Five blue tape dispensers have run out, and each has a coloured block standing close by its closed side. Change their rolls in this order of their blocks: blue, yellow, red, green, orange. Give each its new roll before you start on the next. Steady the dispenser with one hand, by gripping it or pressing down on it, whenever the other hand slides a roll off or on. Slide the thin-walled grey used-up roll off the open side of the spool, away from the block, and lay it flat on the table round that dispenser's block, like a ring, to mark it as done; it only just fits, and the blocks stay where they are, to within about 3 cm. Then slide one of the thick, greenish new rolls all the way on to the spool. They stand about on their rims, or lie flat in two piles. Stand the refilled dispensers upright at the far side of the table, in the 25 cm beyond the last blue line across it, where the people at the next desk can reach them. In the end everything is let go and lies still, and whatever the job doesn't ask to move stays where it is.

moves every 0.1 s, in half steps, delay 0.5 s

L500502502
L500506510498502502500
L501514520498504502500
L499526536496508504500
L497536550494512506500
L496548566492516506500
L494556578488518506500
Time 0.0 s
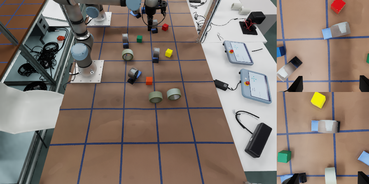C559 R521662488498600510497510401089 L519660604505600504497504400089

L490566592486520508500
L485574602484524506500
L479580611482526506500
L473584617480528505500
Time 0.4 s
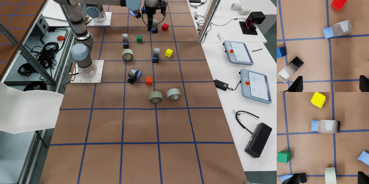C559 R521662488498600510497510401089 L519662607503600503494503400089

L467590621478530503500
L459592625474530499500
L453594625474532497500
L445596624472532493500
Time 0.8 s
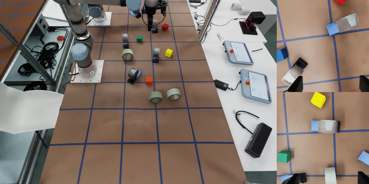C559 R521662488498600510497510401089 L518670618500600497486497401089

L439596620472532487500
L435596616472532483500
L431594610471532479500
L427590602473532475500
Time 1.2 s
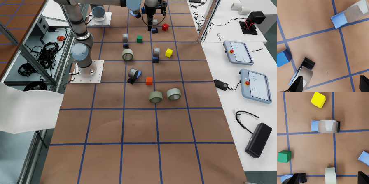C559 R521662488498600510497510401089 L514681632497599488474488404089

L425586596475530471500
L424582586477528467500
L424578578479526465500
L428574570483524462500
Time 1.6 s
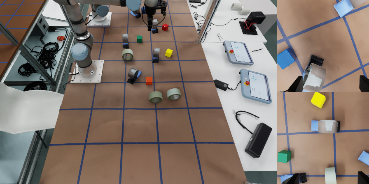C559 R521662488498600510497510401089 L506694649499597475459477412089

L430568562487522460500
L433562556491520458500
L439558548493518458500
L443552542497516460500
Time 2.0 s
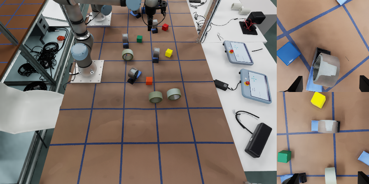C559 R521662488498600510497510401089 L499703659506594466447474419089

L449546535499514462500
L455540531501512464500
L461534525501510468500
L469530521503510472500
